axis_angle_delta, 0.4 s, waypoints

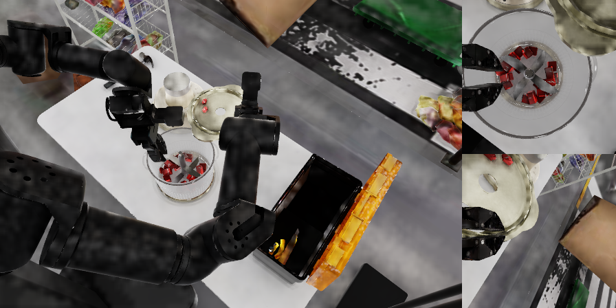R 618 -140 218, 61 46 -65, 59 -81 -2, 6. L 340 -17 150, 11 -13 -99, -78 -63 0, 19. Camera 68 -534 1024, 40 34 -85, 65 -76 0

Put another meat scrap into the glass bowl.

right position: 0.0 0.0 0.0; rotation: 0.88 -0.38 -0.29 0.1; gripper: 0.0
left position: 2.6 0.2 10.5; rotation: -0.37 -0.11 -0.92 4.4; gripper: 2.2
